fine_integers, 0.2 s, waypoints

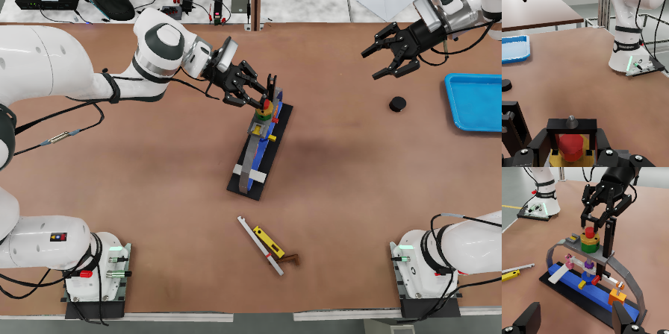R 447 -284 401, -21 80 -57, 97 26 1, 69. L 399 6 324, -30 -82 -50, -94 34 0, 46. Camera -88 36 1046, 36 0 -93, -1 -100 0
44681,-28415,40115,-13789,-18119,-7378,6931,39934,595,32446,12511,-17837,7232,4561

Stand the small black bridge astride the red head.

44683,-28419,40109,-13790,-18120,-7371,6974,40159,265,31452,12502,-17787,7200,592
